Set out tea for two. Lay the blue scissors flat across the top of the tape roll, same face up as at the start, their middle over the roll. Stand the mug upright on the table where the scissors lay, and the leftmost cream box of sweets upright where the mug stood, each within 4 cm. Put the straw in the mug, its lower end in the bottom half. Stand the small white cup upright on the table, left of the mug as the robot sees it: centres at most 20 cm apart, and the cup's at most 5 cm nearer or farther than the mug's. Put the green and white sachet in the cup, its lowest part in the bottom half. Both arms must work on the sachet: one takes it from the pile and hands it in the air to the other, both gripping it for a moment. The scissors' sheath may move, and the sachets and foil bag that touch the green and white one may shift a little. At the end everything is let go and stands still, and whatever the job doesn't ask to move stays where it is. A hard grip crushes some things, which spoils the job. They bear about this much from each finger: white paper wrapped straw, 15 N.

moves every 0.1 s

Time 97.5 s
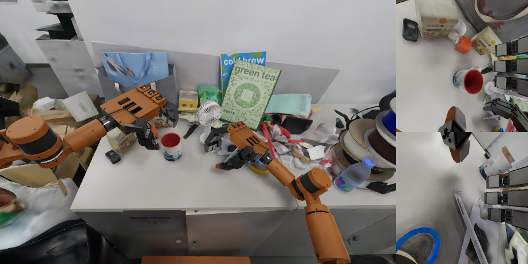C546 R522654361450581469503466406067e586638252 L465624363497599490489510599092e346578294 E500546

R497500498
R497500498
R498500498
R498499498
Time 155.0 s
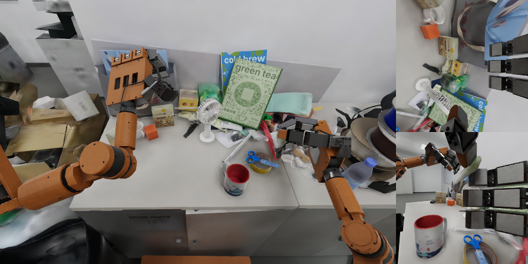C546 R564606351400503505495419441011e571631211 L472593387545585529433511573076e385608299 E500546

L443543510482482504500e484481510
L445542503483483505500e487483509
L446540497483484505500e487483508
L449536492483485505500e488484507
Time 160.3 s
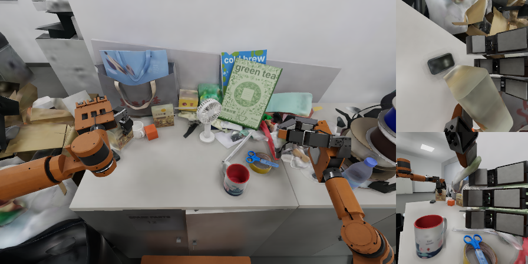C546 R564606351400503505495419441011e571631211 L421640385518598493406520529021e368599299 E500546

L500467501
L505475500501504499500
L510488498500508500500
L511491498500510500500
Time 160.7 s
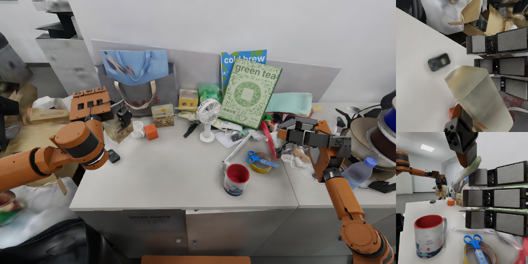C546 R564606351400503505495419441011e571631211 L423631385518598492409520536021e365595301 E500546

L510493498500510500500
L506495499500505500500
L502499500
hold
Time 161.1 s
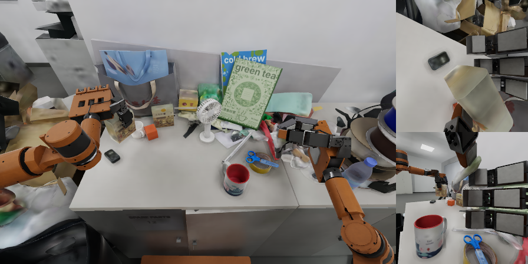C546 R564606351400503505495419441011e571631211 L425629384518598491411520542021e363593300 E500546

hold
hold
L508501500500502500500e503504499
L531504499500507499500e514517498
L559506496501512498500e529534495
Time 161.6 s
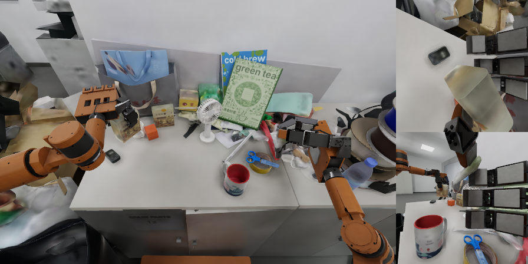C546 R564606352400503505495419441011e571631211 L434629384517598490414520548021e368598299 E500546

L578506492502515497500e544547488
L584506489502515496500e555556477
L581501488503512496500e565558466
L565502488502508497500e569553455
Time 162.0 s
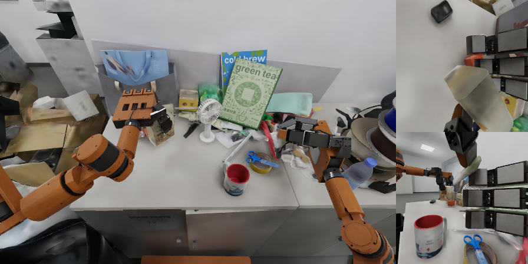C546 R564606351400503505495419441011e571631211 L468630380520598490427521564021e391619288 E500546

L548504490501504498500e570545446
L526512493500500500500e567534441
L511518493498497502500e559521444
L498524494496495503500e551511450
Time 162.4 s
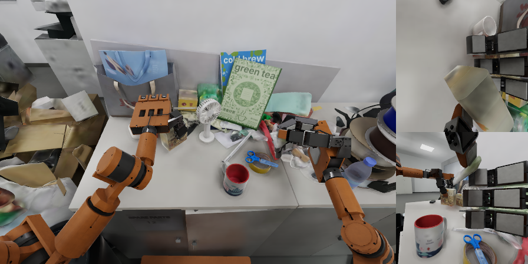C546 R564606351400503505495419441011e571631211 L477634378519598490426521564021e415632268 E500546

L495521494497497503500e538504462
L494517495498498503500e521502476
L499506498e509500492
hold
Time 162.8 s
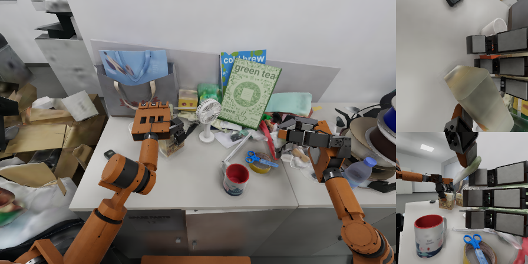C546 R564606351400503505495419441011e571631211 L475641376515598487423520561021e425633257 E500546

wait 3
L500501500
L500502500
L500503500e489501509
L500503500e486501512
